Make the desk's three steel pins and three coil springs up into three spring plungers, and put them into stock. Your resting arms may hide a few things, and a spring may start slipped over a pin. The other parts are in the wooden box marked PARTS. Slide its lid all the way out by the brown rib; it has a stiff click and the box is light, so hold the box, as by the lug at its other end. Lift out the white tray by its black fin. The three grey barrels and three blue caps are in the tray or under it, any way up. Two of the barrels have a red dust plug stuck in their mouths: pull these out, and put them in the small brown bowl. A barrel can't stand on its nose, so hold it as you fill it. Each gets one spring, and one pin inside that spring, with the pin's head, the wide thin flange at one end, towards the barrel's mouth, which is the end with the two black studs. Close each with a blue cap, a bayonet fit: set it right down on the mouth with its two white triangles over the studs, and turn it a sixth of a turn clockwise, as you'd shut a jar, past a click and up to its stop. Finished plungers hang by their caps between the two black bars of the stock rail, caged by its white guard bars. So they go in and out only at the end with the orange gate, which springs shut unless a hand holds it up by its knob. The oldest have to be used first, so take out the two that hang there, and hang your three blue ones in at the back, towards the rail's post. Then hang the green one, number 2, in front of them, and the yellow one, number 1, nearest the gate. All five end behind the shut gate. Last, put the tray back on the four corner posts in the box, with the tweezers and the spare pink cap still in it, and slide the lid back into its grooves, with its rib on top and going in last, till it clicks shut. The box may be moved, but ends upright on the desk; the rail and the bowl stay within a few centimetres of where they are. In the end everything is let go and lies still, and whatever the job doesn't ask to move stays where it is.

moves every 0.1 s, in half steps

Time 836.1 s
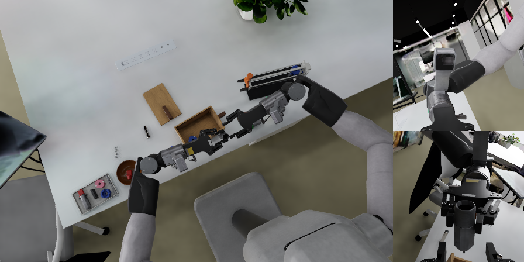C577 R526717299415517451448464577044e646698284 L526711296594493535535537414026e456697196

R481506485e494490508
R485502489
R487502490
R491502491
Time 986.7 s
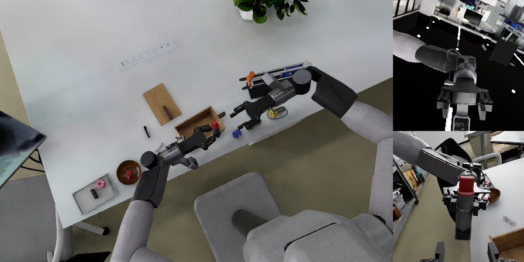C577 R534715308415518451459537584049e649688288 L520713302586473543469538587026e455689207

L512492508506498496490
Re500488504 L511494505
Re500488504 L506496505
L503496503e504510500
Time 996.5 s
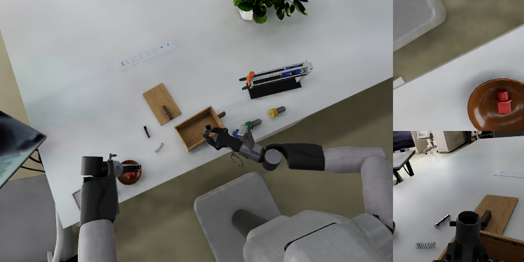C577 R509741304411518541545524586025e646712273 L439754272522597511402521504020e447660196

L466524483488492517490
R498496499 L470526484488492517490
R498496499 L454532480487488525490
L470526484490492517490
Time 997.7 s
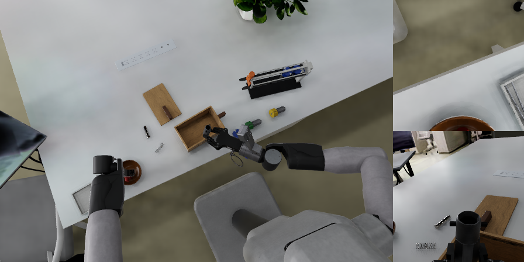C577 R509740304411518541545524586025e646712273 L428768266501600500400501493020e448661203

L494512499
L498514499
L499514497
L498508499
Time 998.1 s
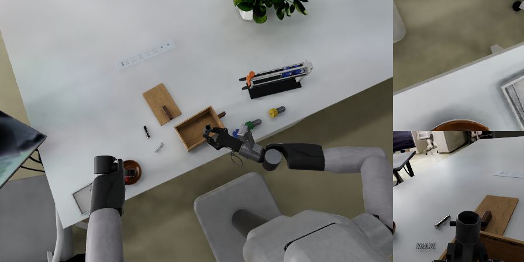C577 R509740304411518541545524586025e646712273 L428770266500600500400500493020e449662204

hold
hold
hold
L501502498500500500514
L501500498500500500512
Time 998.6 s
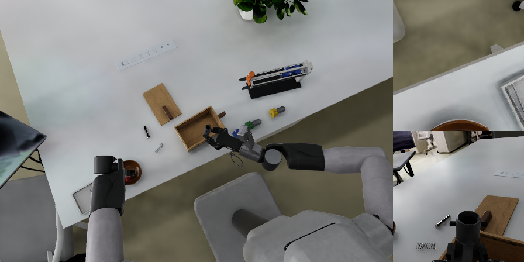C577 R509740304411518541545524586025e646712273 L428771266500600500400500493025e449662204

L498500499498500499510
hold
hold
hold
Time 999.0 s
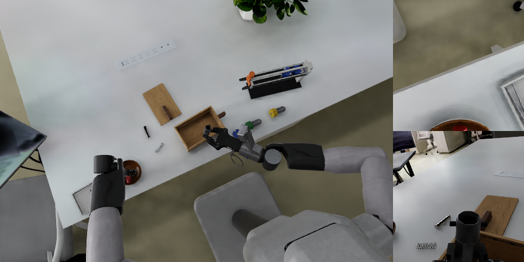C577 R509740304411518541545524586025e646712273 L427771266501600500400501493031e449662205

hold
L501486498
L501472498
L510456513502506501500
L520450524502514501500
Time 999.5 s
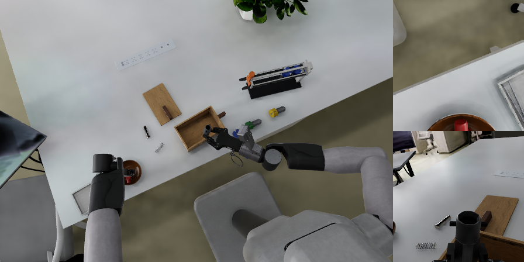C577 R509740304411518541545524586025e646712273 L429765267500600499400500496031e449660205

L537466540502526501500
L548488550502532501500
L535498533501520498500
L533498530500520500500
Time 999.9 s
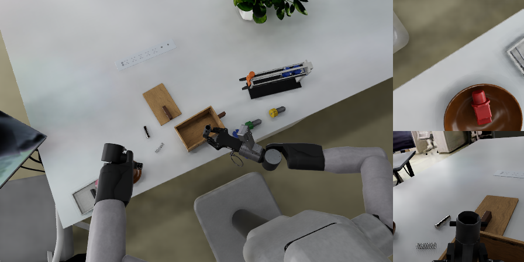C577 R509740304411518541545524586025e646712273 L436763274501600499401501513031e451657210

L540498542501530503500
L535498535502522501500
L534498533500520500500
L541500540500528500500
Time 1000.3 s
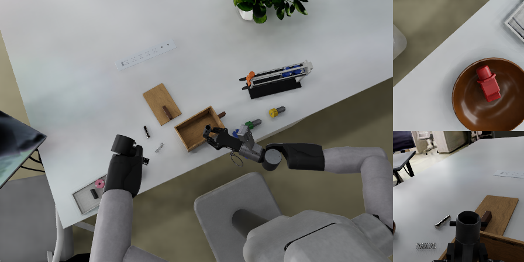C577 R509740304411518541545524586025e646712273 L444763281500600499405500531031e454656216

L533498534501522498500
L529498533500520500500
L538498543501528503500
L535498533502522501500
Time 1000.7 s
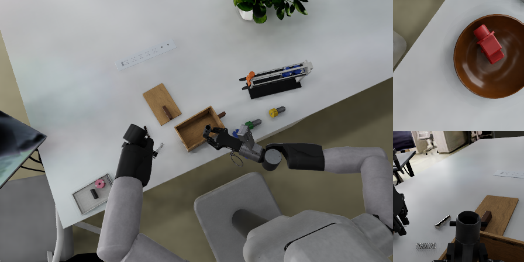C577 R509740304411518541545524586025e646712273 L451763288500600499411501546031e458656223

L532498532500520500500e514510522
L540500542500528500500e521514531
L539502535501520498500
L532502527500518500500
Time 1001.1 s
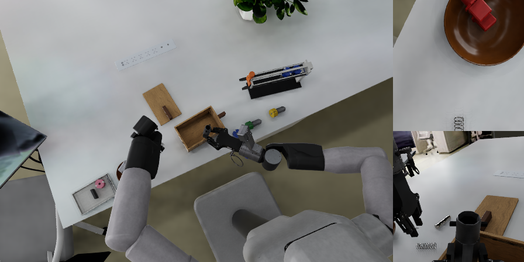C577 R509740304411518541545524586025e646712273 L458763295500600499419501559031e461657228

L530500531502522501500
L536500532501522498500
L517500516500510500500
L511502514500508500500
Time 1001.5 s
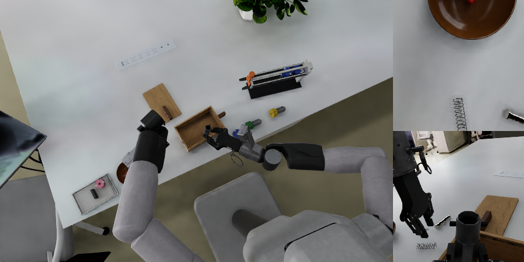C577 R509740304411518541545524586025e646712273 L463763300500600499428501569031e466657233

L515502515500512500500
L517502516500512500500
L514500513500508500500
L511500509500506500500
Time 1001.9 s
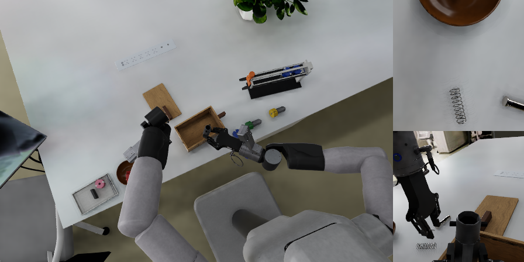C577 R509740304411518541545524586025e646712273 L466763303500600499433501574031e468658236

L511500509500508500500
L510502511500508500500
L510502511500506500500
L506500505
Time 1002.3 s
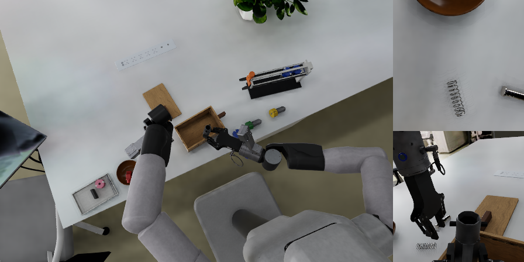C577 R509740304411518541545524586025e646712273 L468764305500600499436501577031e470658237

hold
hold
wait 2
L491512491500492500500
L481522485500482500500
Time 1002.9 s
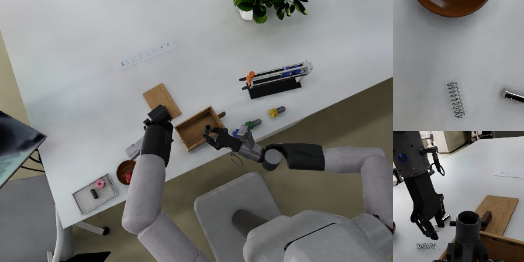C577 R509740304411518541545524586025e646712273 L467765304500600499433500575031e469659237

L472534474500472500500
L473536473500470500500
L478532475500476500500
L489528486501486498500
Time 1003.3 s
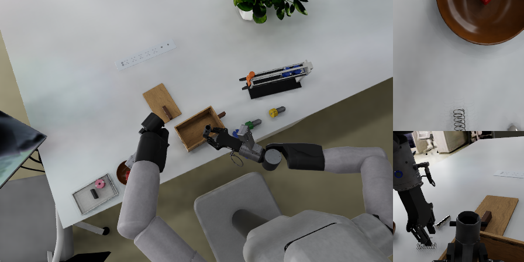C577 R509740304411518541545524586025e646712273 L462771299499600499421500562031e466663234

L496526494501494498500
L497524497500496500500
L498520499
L500514500e497518497
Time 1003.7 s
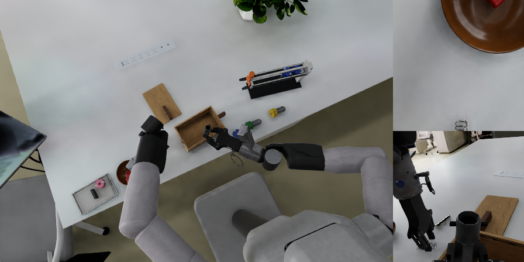C577 R509740304411518541545524586025e646712273 L461775298499600499420500560031e466666234

L501512503e498518495
L503514499
L501516498
L502516501
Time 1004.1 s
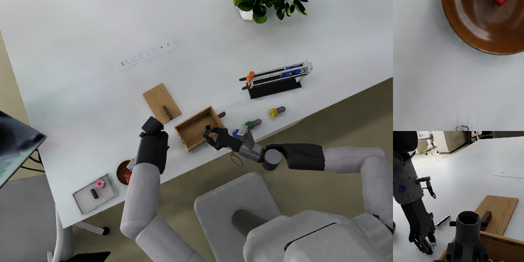C577 R509740304411518541545524586025e646712273 L461778298500600499420500559031e466669233

L501510503502498501475
L501504503502498501475
L502500501501498498486
L502500501501500498493
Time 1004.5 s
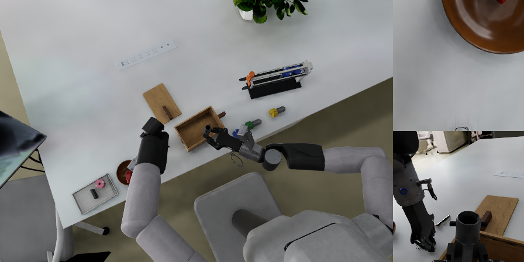C577 R509740304411518541545524586025e646712273 L461779298499600500419500559014e466670233

L500500500500500500493
L500500500500500500493
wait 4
L502478501
L500456500
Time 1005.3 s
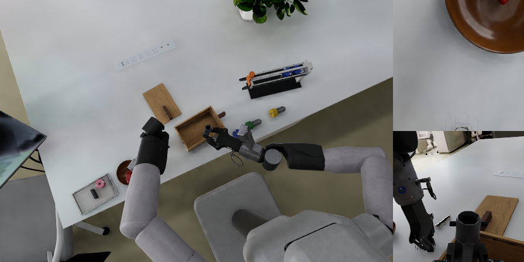C577 R509740304411518541545524586025e646712273 L462777298500600499419500559014e465668232

L509428509509498495490
L521414512517496492490
L537420514525496487490
L548434515532498483490
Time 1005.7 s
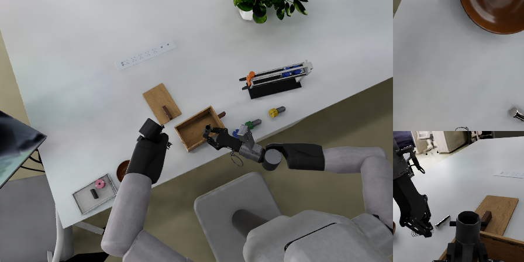C577 R509740304411518541545524586025e646712273 L467762300506599513418498557014e457661223

L552442512532496482490
L553440513532496482490
L553440513532496482490
L552444510532496482490
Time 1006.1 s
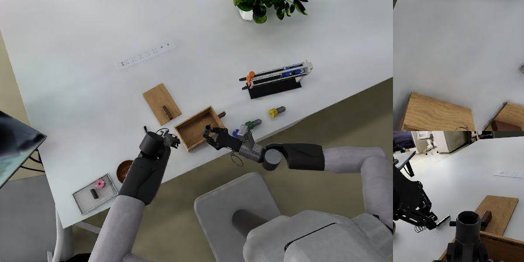C577 R509740304411518541545524586025e646712273 L478750303518591536416495554014e450661208

L552446510530498481490
L551446508530498481490
L551444509530496481490
L551446508530496481490
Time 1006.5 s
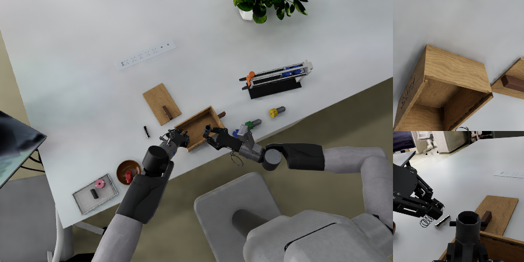C577 R509740304411518541545524586025e646712273 L488740306528579554414495551014e447663198

L551446509530496481490
L551448508529498478490
L551448508530498481490
L549448509530496481490
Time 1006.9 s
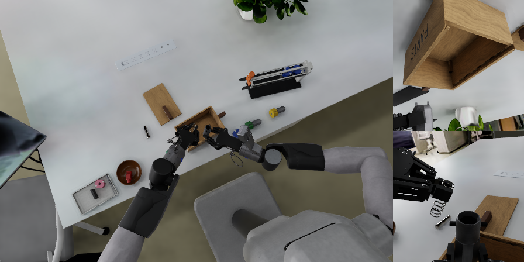C577 R509740304411518541545524586025e646712273 L500726309538557573413496548014e446666190

L552448506529498480490
L550450507527498479490
L551448508529498480490
L549450509529498480490
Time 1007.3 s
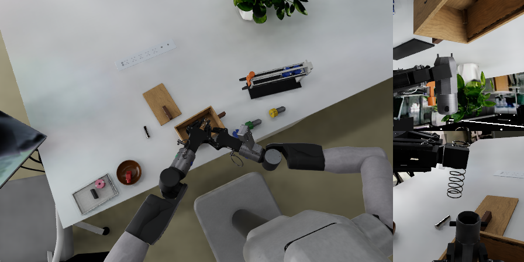C577 R509740304411518541545524586025e646712273 L510714311543533584411498546014e446668187

L530480500516500488490
L512508497505500494490
L503516497503500497490
L502520496
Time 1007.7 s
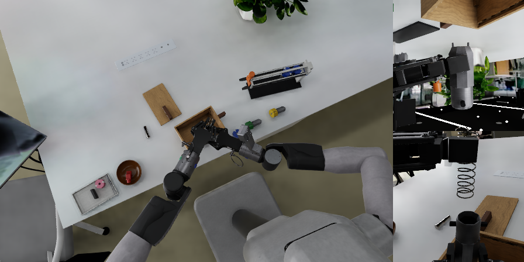C577 R509740304411518541545524586025e646712273 L514714311545526585412499547014e446670187

L502520496501498498490
L501512498
L500508500
hold
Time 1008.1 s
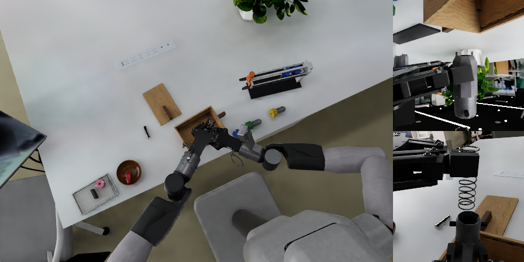C577 R509740304411518541545524586025e646712273 L514716310545525586411500546014e446671188

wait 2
L497506503
L497508503
L495512502
L495514502
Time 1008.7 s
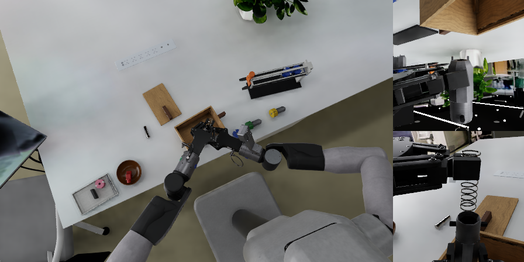C577 R509740304411518541545524586025e646712273 L513717311544525586411500546014e446672188

L497512501
L501512498
L499512497
L499516497
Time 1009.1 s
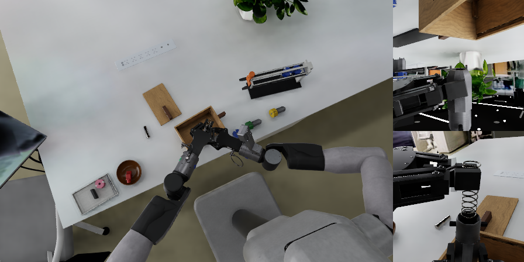C577 R509740304411518541545524586025e646712273 L513719311544525586411500546014e447673188

L499516497
L500518496
L497518497
L496514498
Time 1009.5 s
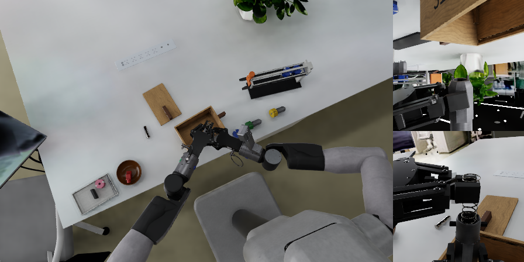C577 R509740304411518541545524586025e646712273 L513722310545525586411500546014e447673189

L496512498
L497514497
L496514498
L496514498
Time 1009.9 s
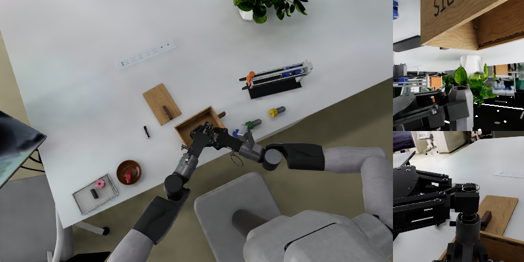C577 R509740304411518541545524586025e646712273 L513724310545525586411500546014e447674189

L497514497
L496514498
L498506499
hold
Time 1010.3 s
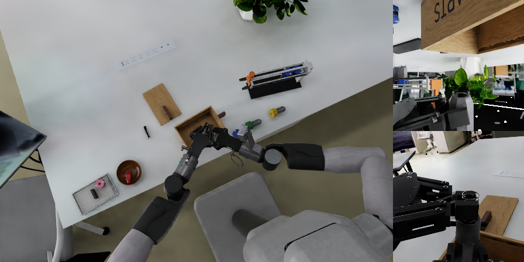C577 R509740304411518541545524586025e646712273 L512726310545525586411500546014e447674189

hold
hold
L497502501502500501521
L497502501502500501521
L498502499500500500516
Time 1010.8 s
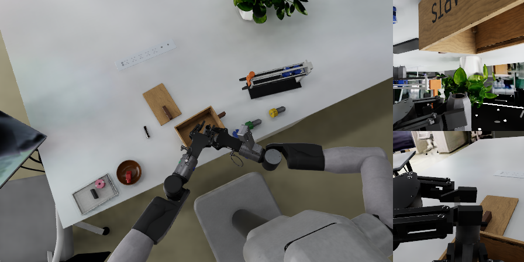C577 R509740304411518541545524586025e646712273 L512726310545524586411499546032e447674189

hold
hold
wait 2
L489488475
L477474454
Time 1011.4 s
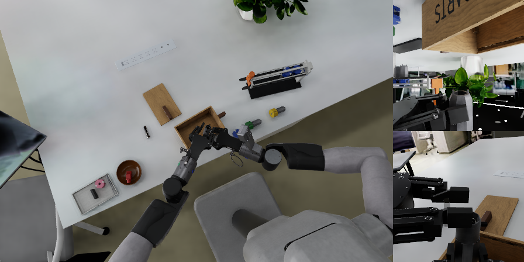C577 R509740304411518541545524586025e646712273 L511725306545525586411500546033e447673186

L466480459490494489495
L466490469481490478495
L472500485478490477500
L477506498476488476500
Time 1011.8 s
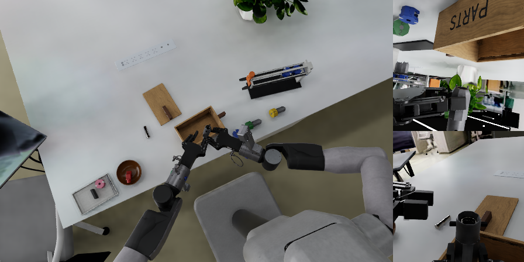C577 R509740304411518541545524586025e646712273 L505725300543531585410520539029e446670177

L479508504478488477500
L477510503478486477500
L477510503478484477500
L477510503478484477500
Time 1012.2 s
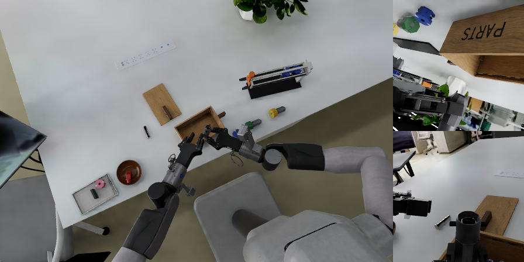C577 R509740304411518541545524586025e646712273 L502727300542537583412540526029e446670177

L475510502478484477500
L474510504479484478500
L474512504479484478500
L477512503478482477500
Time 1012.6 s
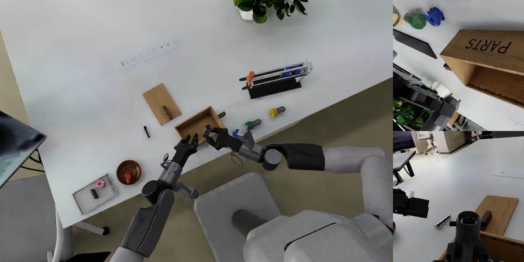C577 R509740304411518541545524586025e646712273 L497731300539545580421561504029e446670177

L477512503478480477500
L479510504479482478500
L479512504479482479500
L479512504479480479500
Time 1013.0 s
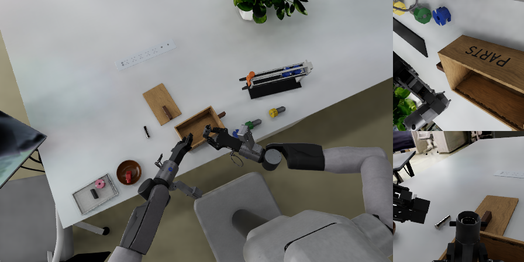C577 R509740304411518541545524586025e646712273 L492735300536552577434573482029e446670177

L479510504481478478500e501510498
L479510504481478478500e501510498
L480516500479478478500
L480516500479478479500
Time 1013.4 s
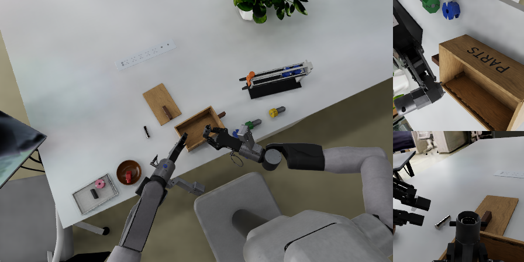C577 R509740304411518541545524586025e646712273 L488737300532558575451578460029e446671177

L479514502480478480500
L479512502480478480500
L478514501480476480500
L479514502482474481500
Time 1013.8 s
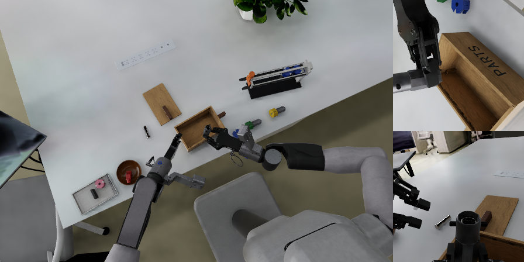C577 R509740304411518541545524586025e646712273 L484741300529564571472576442029e446671178

L479514502482474481500
L482514501482476481500
L479514502482474481500
L479514502482472481500
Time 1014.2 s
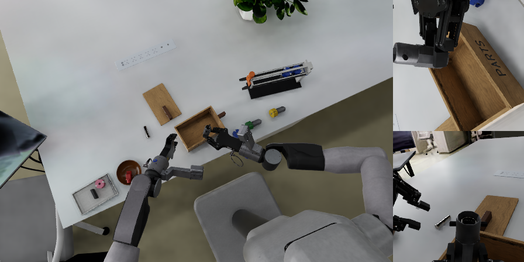C577 R509740304411518541545524586025e646712273 L480744299525570567496570428029e446672180

L479514502483472484500
L482514501483474484500
L482514501484472482500
L479514502483470484500
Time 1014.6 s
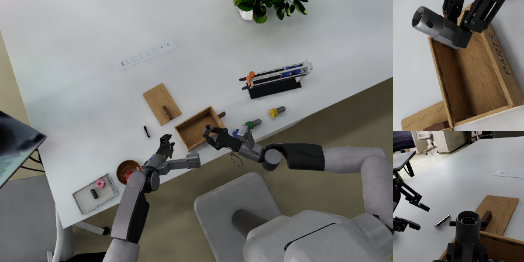C577 R509740304411518541545524586025e646712273 L475747299520575563521559422029e446673181

L480516500483472484500
L482514501486472483500
L480514500485470485500
L482514501485470485500
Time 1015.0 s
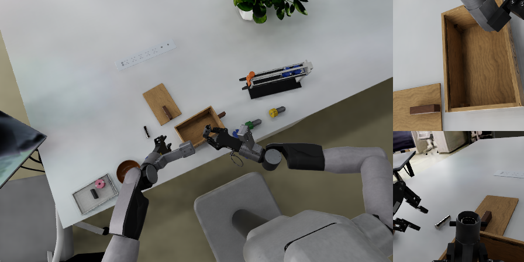C577 R509740304411518541545524586025e646712273 L471750299516580557545546423029e447674184

L483514503487468485500e504520511
L481514503486468487500e504522511
L487516501487468485500
L484514502487468485500
